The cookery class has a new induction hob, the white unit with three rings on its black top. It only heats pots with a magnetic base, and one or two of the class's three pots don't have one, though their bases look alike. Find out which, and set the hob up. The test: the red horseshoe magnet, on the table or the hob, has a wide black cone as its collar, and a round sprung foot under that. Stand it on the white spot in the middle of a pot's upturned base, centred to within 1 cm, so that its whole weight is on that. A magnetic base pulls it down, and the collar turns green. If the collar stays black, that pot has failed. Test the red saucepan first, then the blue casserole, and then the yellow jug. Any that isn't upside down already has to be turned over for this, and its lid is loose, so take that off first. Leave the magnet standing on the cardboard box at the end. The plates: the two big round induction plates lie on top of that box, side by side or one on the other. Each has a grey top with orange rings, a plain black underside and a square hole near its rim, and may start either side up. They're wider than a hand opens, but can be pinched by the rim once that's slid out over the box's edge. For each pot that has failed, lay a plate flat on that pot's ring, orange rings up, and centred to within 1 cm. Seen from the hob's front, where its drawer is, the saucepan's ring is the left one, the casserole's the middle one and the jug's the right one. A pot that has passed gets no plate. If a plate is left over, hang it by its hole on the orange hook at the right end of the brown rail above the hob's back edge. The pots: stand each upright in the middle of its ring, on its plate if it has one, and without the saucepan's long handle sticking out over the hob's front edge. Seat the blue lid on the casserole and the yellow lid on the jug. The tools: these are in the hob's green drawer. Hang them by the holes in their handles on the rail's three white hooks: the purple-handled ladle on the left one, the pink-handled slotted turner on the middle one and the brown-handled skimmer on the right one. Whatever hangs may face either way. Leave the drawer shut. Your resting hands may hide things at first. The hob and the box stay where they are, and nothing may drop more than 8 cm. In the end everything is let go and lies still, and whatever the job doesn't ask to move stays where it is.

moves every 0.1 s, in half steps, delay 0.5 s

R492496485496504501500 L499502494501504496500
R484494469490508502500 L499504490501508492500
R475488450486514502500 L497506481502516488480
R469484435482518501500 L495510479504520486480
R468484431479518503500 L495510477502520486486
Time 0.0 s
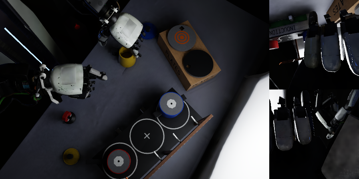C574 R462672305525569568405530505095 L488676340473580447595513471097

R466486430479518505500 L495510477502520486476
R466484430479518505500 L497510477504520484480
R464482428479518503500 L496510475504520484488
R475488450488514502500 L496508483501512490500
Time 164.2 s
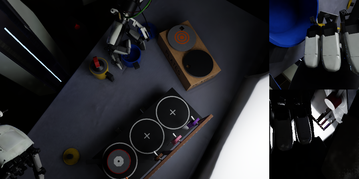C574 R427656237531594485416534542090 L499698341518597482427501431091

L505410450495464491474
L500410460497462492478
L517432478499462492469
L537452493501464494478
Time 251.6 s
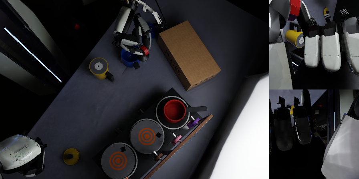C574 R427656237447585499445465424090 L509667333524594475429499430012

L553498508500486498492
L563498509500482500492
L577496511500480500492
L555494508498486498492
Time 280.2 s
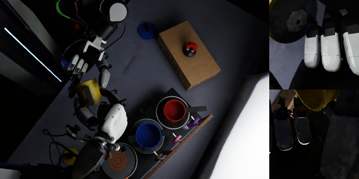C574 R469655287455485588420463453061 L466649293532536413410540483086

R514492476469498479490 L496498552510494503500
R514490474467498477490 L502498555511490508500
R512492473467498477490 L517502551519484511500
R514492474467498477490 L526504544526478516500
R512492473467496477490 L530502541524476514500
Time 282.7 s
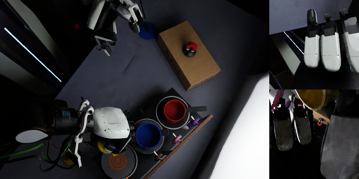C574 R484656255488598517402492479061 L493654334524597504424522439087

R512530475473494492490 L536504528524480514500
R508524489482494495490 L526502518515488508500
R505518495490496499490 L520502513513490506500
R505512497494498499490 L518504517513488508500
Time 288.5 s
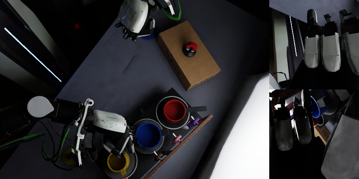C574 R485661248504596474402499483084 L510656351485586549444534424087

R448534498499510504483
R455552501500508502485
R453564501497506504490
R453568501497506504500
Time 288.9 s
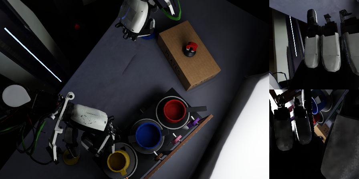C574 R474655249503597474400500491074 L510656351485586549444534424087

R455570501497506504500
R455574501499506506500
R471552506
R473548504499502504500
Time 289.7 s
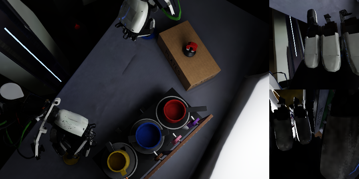C574 R455674248499597475400500504050 L510656351485586549444534424087

R486526502
R490522502
R490520502502502502500
R490518501
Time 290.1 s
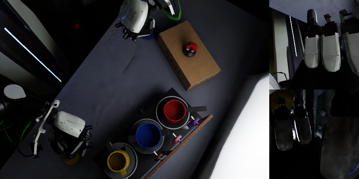C574 R450683249499597475400501507050 L510656351485586549444534424087

R492516501
R490516501
R492516503500502500500
R492512501
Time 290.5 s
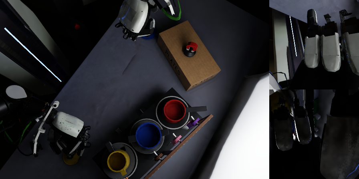C574 R448687249498597474400501508050 L510656351485586549444534424087

R496508501
hold
hold
hold
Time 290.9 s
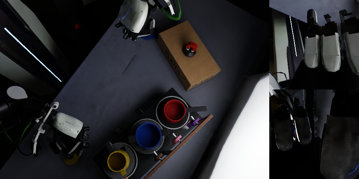C574 R446690249498597474400500509050 L510656351485586549444534424087

R499512496
R498522490
R496536483
R495542479
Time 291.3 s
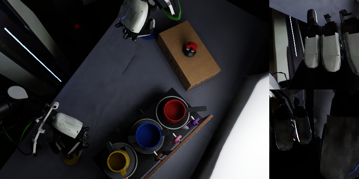C574 R446691249497597474401500510050 L510656351485586549444534424087

R497538481
R496528485
R499514492500498500460
R500506498500500500460
R500502500500500502465
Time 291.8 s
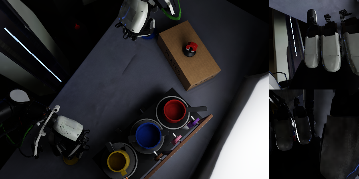C574 R445696247498597475401501511050 L510656351485586549444534424087

R500500502500500500483
R500502502500500500487
R500502502500500502487
R500500500500500500487
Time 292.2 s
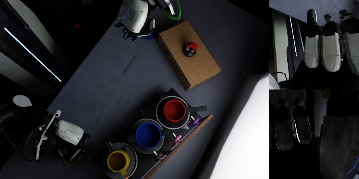C574 R445700244498597475401501510029 L510656351485586549444534424087

R500470500
R498440500
R500450500
R501472494
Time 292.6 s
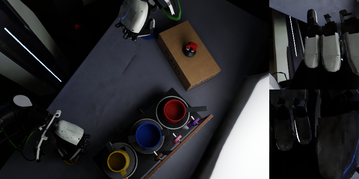C574 R445700244498597474401501510017 L510656351485586549444534424087

R499492496
hold
hold
hold
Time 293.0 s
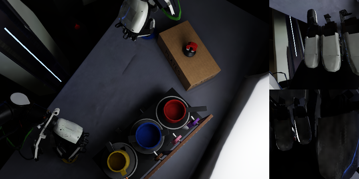C574 R445695245497597475401500510017 L510656351485586549444534424087

R508486499
R516472498
R535442497
R547418495
R559400495
R563392495
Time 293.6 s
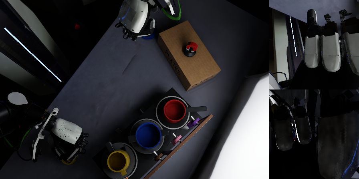C574 R445693245497597475401500510017 L510656351485586549444534424087

R563392495503500494490
R565394496503500494490
R576408495503502492490
R586422494503502492490
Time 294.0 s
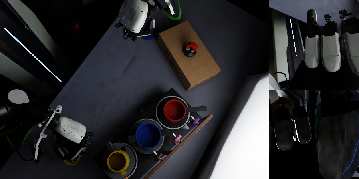C574 R451683245495596474401498510017 L510656351485586549444534424087

R589450497
R585472502
R573484501
R552492502
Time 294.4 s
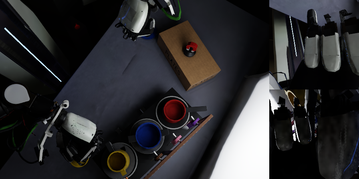C574 R462663243495596473400497509017 L510656351485586549444534424087

R542498502
R536504501
R532504501
R528504500
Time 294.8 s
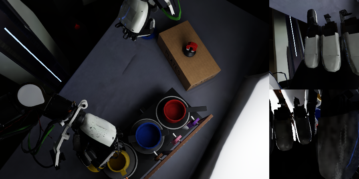C574 R477654242497596474401500510017 L510656351485586549444534424087

R522504499
R516504500
R510508501
R508512501
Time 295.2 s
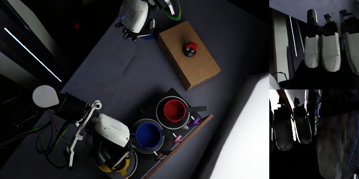C574 R484654242497597474401500510017 L510656351485586549444534424087

R506516501
R506512501
R504508501
hold
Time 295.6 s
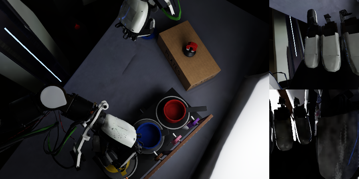C574 R488655241498597474401500510017 L510656351485586549444534424087

hold
hold
hold
hold
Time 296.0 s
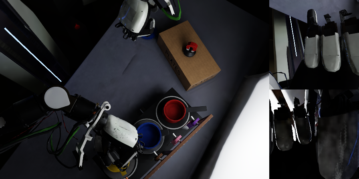C574 R489657242497597474401500510017 L510656351485586549444534424087

hold
R500506500
R502512498
R500516498
R500516498
R500516500
R500512500
R500506500500500502532
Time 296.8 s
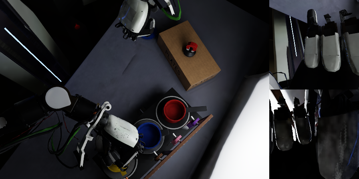C574 R489658242498597474401500510017 L510656351485586549444534424087

R500502500500500500532
R500502500502500500523
R500502500502500500515
R498500500500500500510
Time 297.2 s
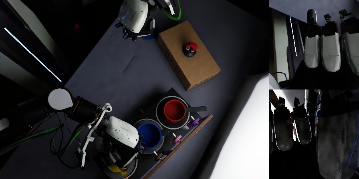C574 R489661241498597474401500510017 L510656351485586549444534424087

R498500500500500500507
R498500500500500500505
R498500498500500500505
R498500498500500500505
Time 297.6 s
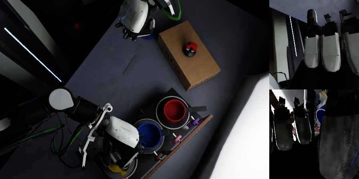C574 R490661241498597474400500510035 L510656351485586549444534424087

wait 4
R499496504 L500510498501494496500
R499492506 L501518496501490494500
R500478514 L499538496500482488487
R501464518 L498552498501474482487
R487456520504504503505 L495560503499470478477
R471456518506508503505 L493560505498470473481
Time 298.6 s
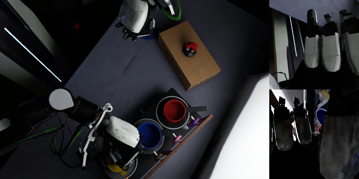C574 R490661242498597474400501509039 L510657351485586549445534424087

R448466509509510505521 L490550511498474475475
R434476498511512508520 L488538512495478477482
R429484485509514505516 L488528510495484481490
R430486482509514505526 L495526505493486481500
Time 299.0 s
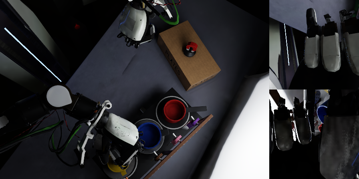C574 R489657243496597474401499510039 L510664349486587547459538417078

R424488483511514508523 L498530498490484482500
R420490482511516508517 L499532494488484482500
R420494480511516508526 L503534490486484484500
R420498482511516508523 L504538486484484485500
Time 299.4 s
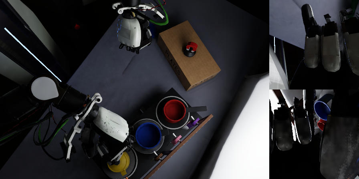C574 R481652246491598481401494514050 L509673351491589544479541411051

R420500482511516508517 L504540488484482487500
R420506482511516508512 L503538496484486487500
R420510482511516508508 L503532505484490484500
R420512482511516510506 L502532510484488484500
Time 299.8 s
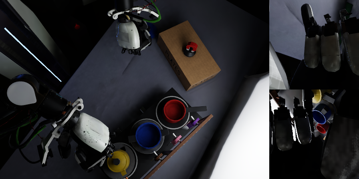C574 R466650244484598489404487523072 L510679351500593537496537407049

R420514482511516510505 L499528522484484485500
R419516484511516508500 L495524534486482486500
R423514485511516508500 L496520538486482488500
R435512486509514507500 L494514544488482488500
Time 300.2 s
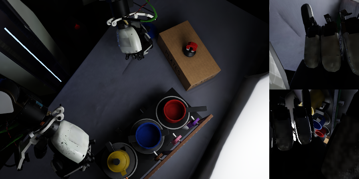C574 R452651241478598499407479530088 L511687350504596527511527404049

R451508489507510505500 L495506546490484486500
R465506493506508503500 L496502542492486489500
R472506496504506501500 L495502534493490491500
R482504497 L497502520495494495500
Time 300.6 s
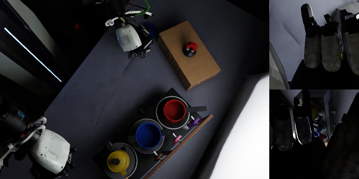C574 R437654239472596508412471537090 L512691355512598518523515404049

R490502499 L495502518496494497500
L497498518497494495500
L497498518497496495500
L498498514498496498500
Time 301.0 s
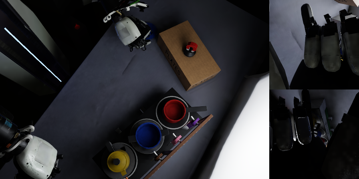C574 R429656237470594514415467541090 L512692364519597513534506406049

L498498512498496498500
L498498512
L496500514498496498500
L496500512
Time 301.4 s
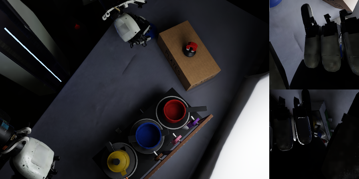C574 R427656237470594515415466541090 L511692367522597512537503407049

L497500506
hold
hold
hold
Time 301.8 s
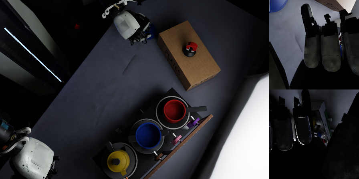C574 R427656237469594515415466541090 L511692370523597511539501408049

L504510503
L509522505
L517534509
L521542509
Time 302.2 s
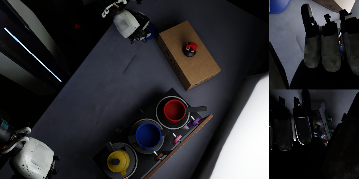C574 R427656237470594515415466541090 L511692371524596511540500408049

L517536509
L511528506
L508514503500500500460
L504506501500500500460
L502500500500500500467
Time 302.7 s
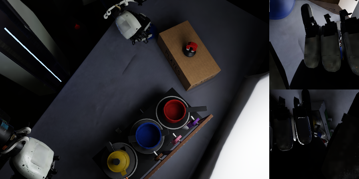C574 R427656237470594515415466541090 L513696372524597510541500409049

L500500500500500500484
L500500500500500500487
L500500500500500500487
L500500500500500500487
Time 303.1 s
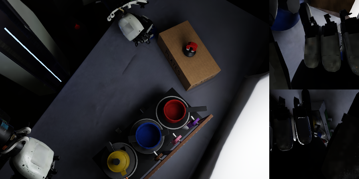C574 R427656237470594515415466541090 L515701373524597510541500409027

L500470500
L500440500
L504448499
L506474499
L500496500
hold
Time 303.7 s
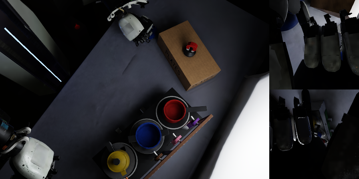C574 R427656237470594515415466541090 L515700373523597510541500409017

hold
hold
hold
L493488491
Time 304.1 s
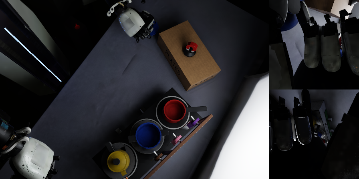C574 R427656237470594515415466541090 L516693373524597510541499409017

L486476484
L477452464
L471434449498502498490
L475438438498504500490
L483452435498506500490
L489466440498506502490
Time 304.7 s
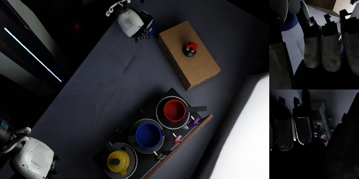C574 R427656237470594515415466541090 L514693373523597511541501409017

L495474437498506502490
L500480429498508502490
L501482425498510502490
L503484424498510502490
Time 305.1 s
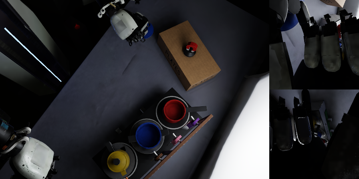C574 R427656237470594515415466541090 L510683364524596511539500408017

L501486423497510504490
L502488421497510504490
L499492449495504503490
L499492449495504503490
